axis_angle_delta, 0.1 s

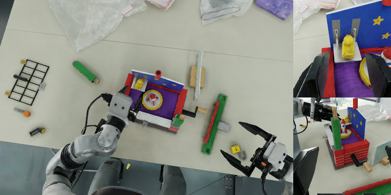R 233 -220 193, 44 89 -13, 90 -44 -1, 82. L 323 54 132, 91 -24 -33, -25 -97 0, 42. Camera 141 -16 837, 24 4 -97, 17 -98 0

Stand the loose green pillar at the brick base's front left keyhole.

right position: 0.0 0.0 0.0; rotation: 0.23 -0.17 0.96 0.1; gripper: 8.2
left position: -0.9 1.6 0.5; rotation: -0.01 0.30 0.95 3.8; gripper: 4.3
